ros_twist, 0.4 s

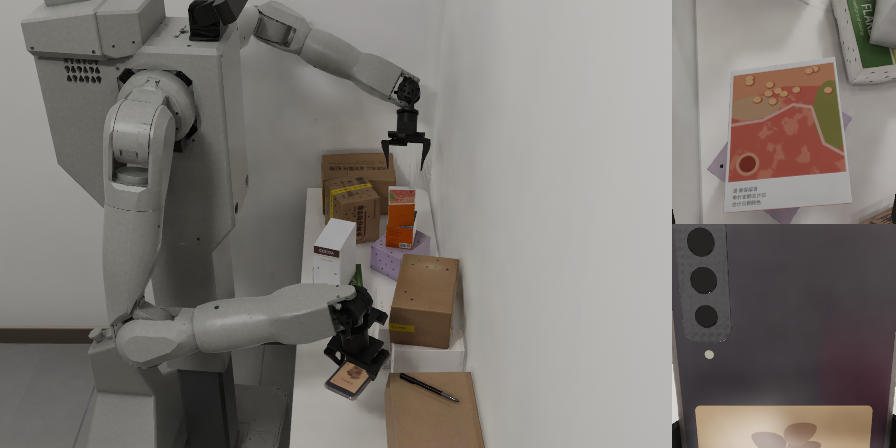R 430 -272 167, 6 17 -98, 89 -45 -3, 79. L 509 397 297, 0 -65 -76, -100 1 0, 89. Camera 505 -1542 1421, -8 82 -56, 100 10 0

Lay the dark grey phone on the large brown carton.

right_twist: {linear: {x: 0.089, y: -0.086, z: 0.042}, angular: {x: 0.00, y: 0.02, z: 0.04}}
right_gripper: {position: 0.073}
left_twist: {linear: {x: 0.000, y: 0.000, z: 0.000}, angular: {x: 0.00, y: 0.00, z: 0.00}}
left_gripper: {position: 0.090}
